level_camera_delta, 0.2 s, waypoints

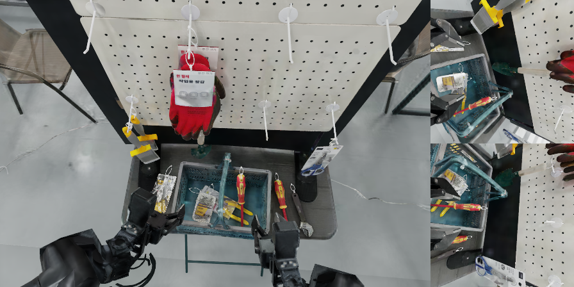R 127 773 164, -8 55 83, 99 0 10, 45. L -126 771 214, 35 59 73, 90 -1 -43, 77. Camera 1060, 0 90 45, 100 1 0

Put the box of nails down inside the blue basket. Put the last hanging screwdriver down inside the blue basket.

R504494496500500500501 L494496489501498500501
